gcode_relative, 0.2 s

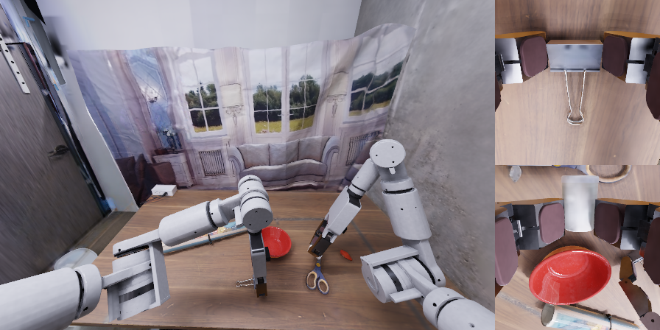R 489 -275 102, -4 33 -94, -83 51 21, 23. L 420 -57 15, 1 -9 -100, -100 -5 0, 45. Base. Camera 49 -3 717, 89 -2 -46, -2 -100 0

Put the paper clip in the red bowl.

T1 G91 G1 X0.0 Y0.0 Z0.0 A0.0 B0.0 C0.0 S22.0
T2 G91 G1 X-0.8 Y0.7 Z0.0 A0.0 B0.0 C0.0 S44.8
